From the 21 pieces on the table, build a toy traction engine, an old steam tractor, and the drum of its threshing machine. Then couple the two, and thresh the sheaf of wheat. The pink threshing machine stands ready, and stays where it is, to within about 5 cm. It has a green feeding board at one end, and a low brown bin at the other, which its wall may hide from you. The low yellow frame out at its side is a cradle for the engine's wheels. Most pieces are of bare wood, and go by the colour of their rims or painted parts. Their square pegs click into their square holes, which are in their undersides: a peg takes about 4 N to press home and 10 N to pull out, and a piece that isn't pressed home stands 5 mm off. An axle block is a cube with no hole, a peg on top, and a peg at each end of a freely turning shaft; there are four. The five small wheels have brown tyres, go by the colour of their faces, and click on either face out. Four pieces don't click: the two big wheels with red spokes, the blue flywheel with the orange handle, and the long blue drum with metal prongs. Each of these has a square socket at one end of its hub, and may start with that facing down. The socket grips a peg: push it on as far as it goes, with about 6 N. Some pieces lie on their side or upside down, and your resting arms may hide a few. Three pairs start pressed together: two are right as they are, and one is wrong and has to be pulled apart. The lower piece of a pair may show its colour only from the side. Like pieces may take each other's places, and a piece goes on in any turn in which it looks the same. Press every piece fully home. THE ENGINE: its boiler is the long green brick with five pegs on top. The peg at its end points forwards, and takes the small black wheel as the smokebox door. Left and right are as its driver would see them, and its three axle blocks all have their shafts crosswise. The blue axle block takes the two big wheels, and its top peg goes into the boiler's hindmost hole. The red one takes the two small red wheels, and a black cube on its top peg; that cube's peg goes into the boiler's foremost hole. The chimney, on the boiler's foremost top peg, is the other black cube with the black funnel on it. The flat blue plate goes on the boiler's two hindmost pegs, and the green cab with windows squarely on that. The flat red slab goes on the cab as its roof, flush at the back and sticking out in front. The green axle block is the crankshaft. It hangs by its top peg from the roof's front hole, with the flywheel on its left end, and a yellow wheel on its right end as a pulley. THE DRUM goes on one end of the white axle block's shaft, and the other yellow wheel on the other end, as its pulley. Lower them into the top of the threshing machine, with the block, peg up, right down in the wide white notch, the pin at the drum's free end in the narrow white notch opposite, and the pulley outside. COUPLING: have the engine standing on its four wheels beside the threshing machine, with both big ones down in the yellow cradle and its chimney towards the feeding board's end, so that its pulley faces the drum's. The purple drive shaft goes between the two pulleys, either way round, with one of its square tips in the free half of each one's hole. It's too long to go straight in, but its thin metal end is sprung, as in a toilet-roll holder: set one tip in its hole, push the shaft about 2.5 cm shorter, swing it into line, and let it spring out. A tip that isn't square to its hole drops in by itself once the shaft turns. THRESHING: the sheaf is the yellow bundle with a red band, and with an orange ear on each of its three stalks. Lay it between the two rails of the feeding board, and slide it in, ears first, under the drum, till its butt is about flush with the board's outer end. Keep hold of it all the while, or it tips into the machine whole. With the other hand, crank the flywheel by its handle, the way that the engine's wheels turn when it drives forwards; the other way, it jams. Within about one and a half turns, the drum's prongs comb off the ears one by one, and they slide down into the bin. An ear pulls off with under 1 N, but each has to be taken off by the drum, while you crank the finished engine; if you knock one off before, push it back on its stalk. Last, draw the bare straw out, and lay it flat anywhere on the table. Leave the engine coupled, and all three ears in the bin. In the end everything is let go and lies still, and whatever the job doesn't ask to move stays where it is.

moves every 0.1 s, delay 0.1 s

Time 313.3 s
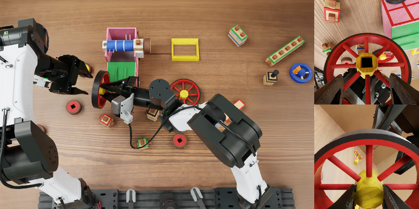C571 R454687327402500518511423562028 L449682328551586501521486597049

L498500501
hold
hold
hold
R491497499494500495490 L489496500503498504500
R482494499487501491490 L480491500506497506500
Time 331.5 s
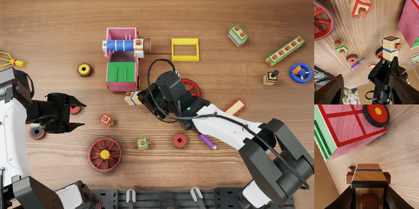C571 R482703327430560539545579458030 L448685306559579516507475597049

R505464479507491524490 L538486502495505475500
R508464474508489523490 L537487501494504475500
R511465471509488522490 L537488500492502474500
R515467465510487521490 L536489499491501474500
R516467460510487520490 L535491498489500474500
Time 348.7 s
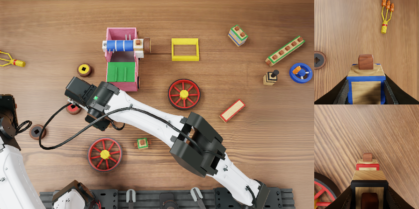C571 R453711312478597511550501586031 L394672310458574552502444582031

R498501501
hold
R499501501
R498501500
hold
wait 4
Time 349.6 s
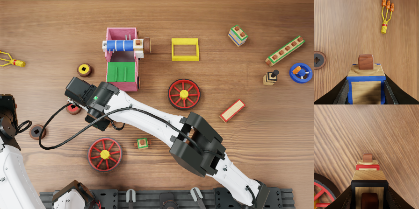C571 R453711312478597511550501586031 L394672310458574552502444582031

hold
hold
hold
hold
R502502500
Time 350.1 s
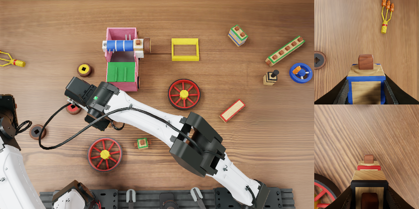C571 R452711312477597511550502586031 L394672310458574552502444582031

R503503500
R503504499
R504505498
R504504498
R504504498
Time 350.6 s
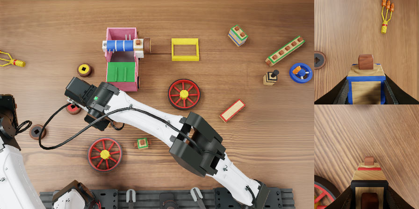C571 R452712312476596511550502586031 L394672310458574552502444582031

R504504498
R504503498
R504504498
R504504498
R503502499
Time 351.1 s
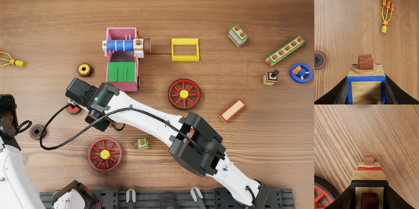C571 R452713312476597511550502586031 L394672310458574552502444582031

R503502499
R503502499
R503503499
R503503499
R503504499
R503505499
R503505499
R503505499
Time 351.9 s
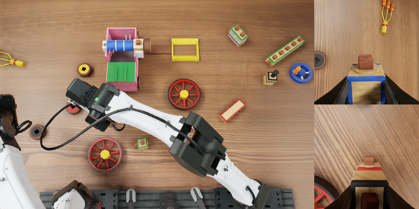C571 R452713312476596511550502586031 L394672310458574552502444582031

R503505499
R503505499
R502505499
R502505499
R503505499
R502505499
R502505499
R502505499
R502505499
R502505499
R502505499
R502505499
R501498499500500500490
R500492499
R501492500
R502493501
R501493501
R501493500
R502494500
R502494500
R502494500
R502494501
R501494501
R500494501
R497493502
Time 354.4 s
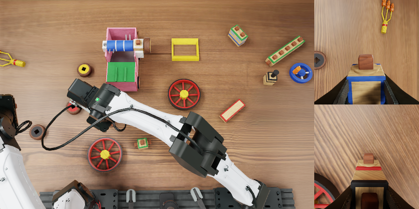C571 R453713311478597510550502587031 L394672310458574552502444582031

R497493502
R497493502
R497493502
R497494502
R497494502
R498494502
R498494502
R498494502
R498495501
R498496501
R498497501
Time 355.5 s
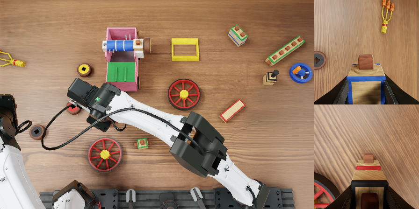C571 R453713312477597511550502586031 L394672310458574552502444582031

hold
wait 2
R500500500
R501501499
R501501498
R502503498
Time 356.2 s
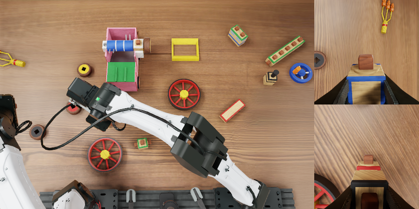C571 R453712312475596511550502586031 L394672310458574552502444582031

R504505497
R504507497
R505508496
R506508496
R506509496
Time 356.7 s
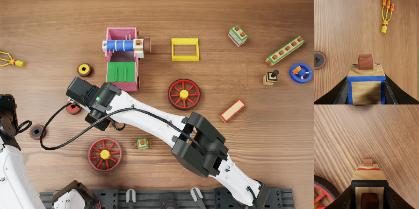C571 R452711312474596512550502587031 L394672310458574552502444582031

R506509496
R506508496
R506508496
R506509496
R504507497
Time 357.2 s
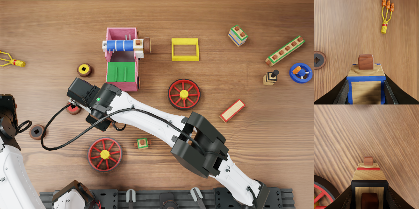C571 R453712312475596512550502587031 L394672310458574552502444582031

R502505498
R501503499
R501503499
R500504499
R500503499
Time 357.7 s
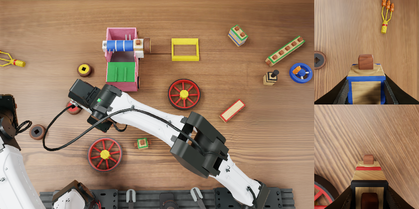C571 R453714311476596511550502586031 L394672310458574552502444582031

hold
R500502499
R500502499
R500502499
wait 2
R504512498499500498490
R507524496498500496490
R512530493496500493490
R516537491495500490490
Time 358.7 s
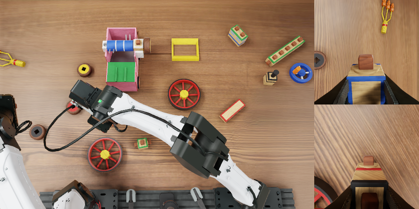C571 R453715312475596512550503587031 L394672310458574552502444582031

R516534492495500490490
R515533492495500490490
R514532493495500491490
R513531493495500491490
R513531493495500491490
R508521495497500494490
R502510498499500498490
R500504500499500499490
R499499501500500500490
R498499501
R498499501
R498499501
R498499501
R498499501
R498499501
R498499501
